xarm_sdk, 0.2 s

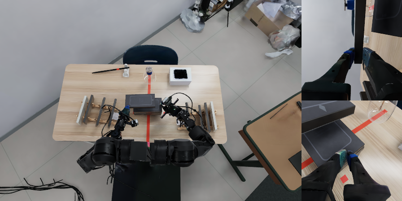R 328 -90 107, 55 62 -56, 75 -66 1, 0. L 284 121 158, 94 -27 -21, -21 0 -98, 13. Camera -37 -37 1210, 33 1 -94, 1 -100 -1
right.set_servo_cartesian([327.9, -89.8, 107.3, 179.1, -56.2, 49.5])
right.set_gripper_position(0)
left.set_servo_cartesian([284.4, 121.2, 158.2, -101.9, -3.4, -105.2])
left.set_gripper_position(117)

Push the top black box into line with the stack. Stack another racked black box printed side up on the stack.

right.set_servo_cartesian([326.3, -89.1, 106.5, 179.6, -55.8, 49.3])
left.set_servo_cartesian([286.4, 115.8, 155.2, -101.1, -3.2, -105.5])
left.set_gripper_position(0)
